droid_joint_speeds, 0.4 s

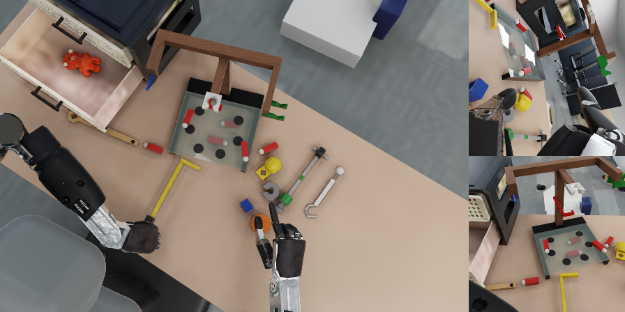R joints 3 -62 8 -113 16 -12 -32, 340 -271 145, 76 62 -20, 40 -20 89, 68, tips 22 -2 163, 10 80 151, -2 34 79, -16 33 80, -26 24 71. L joints -100 24 -100 -112 -19 28 -33, 183 -19 36, 18 5 -98, -5 -100 -7, 19, tips -23 27 160, -10 55 147, 2 34 81, 17 32 80, 27 23 72. Camera 226 -231 1097, 21 8 -97, 39 -92 1

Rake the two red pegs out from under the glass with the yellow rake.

[0.00, 0.00, 0.00, 0.00, 0.00, 0.00, 0.00, 0.30, 0.000, 0.000, 0.000, 0.000, 0.000, 0.000, 0.000, 0.000, 0.000, 0.000, 0.000, 0.000, 0.000, 0.000, 0.000, 0.02, -0.03, -0.02, 0.06, -0.01, -0.03, 0.03, 1.00, 0.000, 0.000, 0.000, 0.000, 0.000, 0.000, 0.000, 0.000, 0.000, 0.000, 0.000, 0.000, 0.000, 0.000, 0.000]
